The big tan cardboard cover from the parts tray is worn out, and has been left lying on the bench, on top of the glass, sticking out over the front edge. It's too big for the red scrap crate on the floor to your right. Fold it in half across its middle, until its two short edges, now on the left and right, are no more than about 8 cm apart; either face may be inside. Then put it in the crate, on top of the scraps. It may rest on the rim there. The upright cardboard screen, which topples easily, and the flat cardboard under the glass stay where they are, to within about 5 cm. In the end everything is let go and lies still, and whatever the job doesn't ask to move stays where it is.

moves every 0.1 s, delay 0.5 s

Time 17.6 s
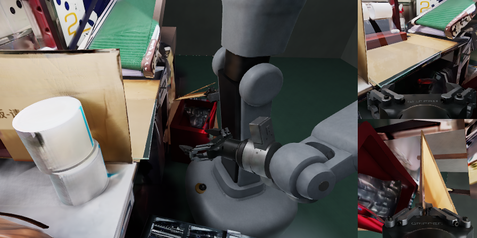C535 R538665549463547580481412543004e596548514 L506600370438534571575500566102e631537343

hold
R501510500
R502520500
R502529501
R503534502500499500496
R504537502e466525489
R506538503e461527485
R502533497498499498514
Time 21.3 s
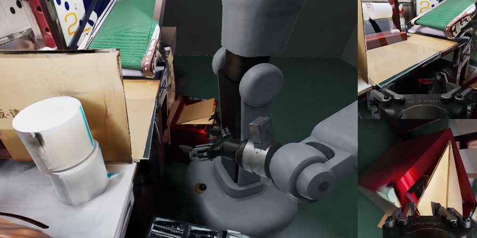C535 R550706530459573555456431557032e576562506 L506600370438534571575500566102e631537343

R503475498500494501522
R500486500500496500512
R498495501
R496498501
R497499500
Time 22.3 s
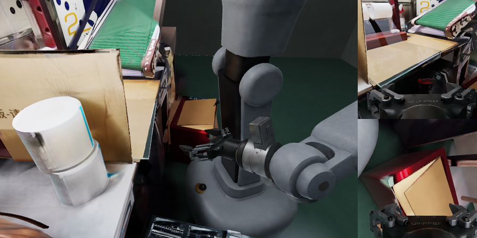C535 R558685526449575542442434547101e588545529 L506600370438534571575500566102e631537343

hold
hold
hold
hold
hold
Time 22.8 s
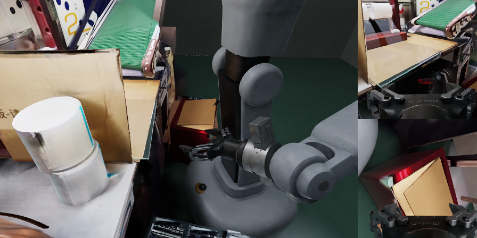C535 R558685526449575542442433547101e588545529 L506600370438534571575500566102e631537343

hold
hold
hold
hold
hold
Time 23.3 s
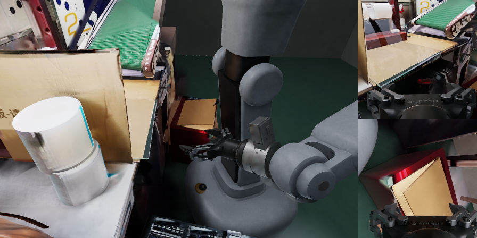C535 R558685526448575542442433547101e588545529 L506600370438534571575500566102e631537343

done
